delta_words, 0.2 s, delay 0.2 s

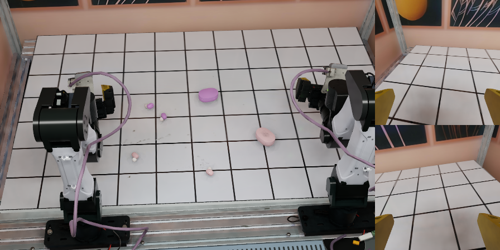R 376 1003 1066, 3 20 98, 99 9 -5, 93. L -276 987 1016, -21 15 97, 98 0 21, 93. Camera 1124, 0 74 67, 100 0 0

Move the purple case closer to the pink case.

R left 18 near 21 tipnear 3 ccw 11 tipright 2 close 17 L right 12 down 5 near 11 tipnear 6 cw 9 tipleft 4 close 17
